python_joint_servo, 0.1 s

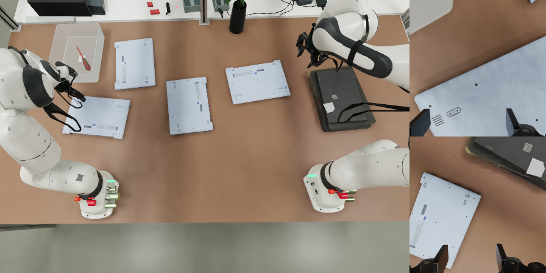R joints 25 -16 -10 -129 -2 113 76, 452 -405 341, 0 0 -100, -85 -52 0, 62. L joints -11 19 30 -135 -30 144 76, 457 678 67, -6 -16 -99, -50 -85 16, 89. Camera -151 20 1221, 31 0 -95, -3 -100 -1
right.servo_j([0.437, -0.279, -0.171, -2.251, -0.030, 1.971, 1.326])
right.gripper.move(0.062)
left.servo_j([-0.196, 0.324, 0.517, -2.361, -0.518, 2.507, 1.318])
left.gripper.move(0.089)

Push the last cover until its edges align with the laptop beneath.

left.servo_j([-0.252, 0.194, 0.497, -2.513, -0.481, 2.613, 1.351])
left.gripper.move(0.088)
